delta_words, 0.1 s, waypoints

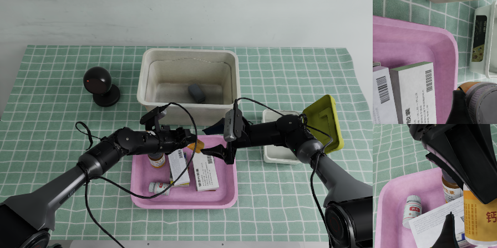R 55 683 303, -88 47 9, 16 12 98, 59. L 2 696 311, 69 65 32, 68 -73 2, 35. Camera 862, 0 89 46, 100 0 0

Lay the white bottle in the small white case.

R left 15 down 14 away 4 tipright 1 open 1 L right 0 tipnear 1 close 6
